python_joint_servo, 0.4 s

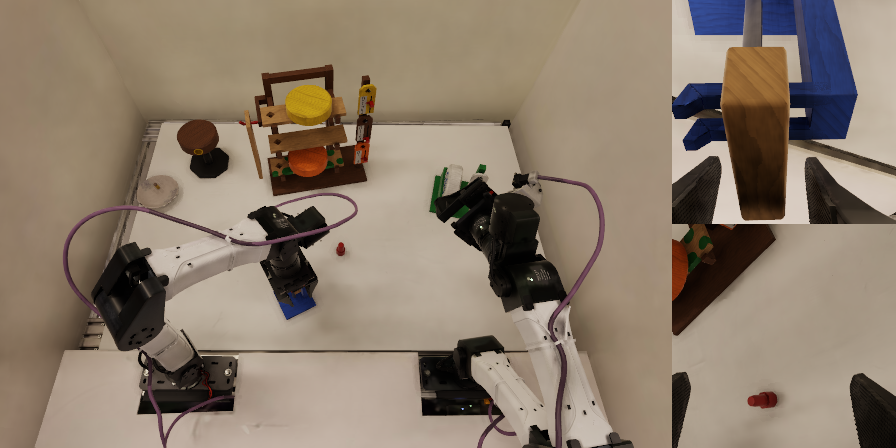R joints 9 43 51 -33 4 44, 268 -253 278, 90 6 -43, -23 -77 -60, 73. L joints -51 92 69 -64 0 -80, 149 66 113, 2 -3 -100, 48 -88 4, 39. Camera -166 -8 964, 50 -1 -86, 0 -100 1
right.servo_j([0.150, 0.749, 0.882, -0.576, 0.072, 0.760])
right.gripper.move(0.073)
left.servo_j([-0.889, 1.610, 1.196, -1.125, 0.008, -1.390])
left.gripper.move(0.039)

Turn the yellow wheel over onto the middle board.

right.servo_j([0.279, 0.921, 0.865, -0.328, 0.064, 0.979])
right.gripper.move(0.072)
left.servo_j([-0.888, 1.487, 1.185, -1.122, 0.008, -1.390])
left.gripper.move(0.040)
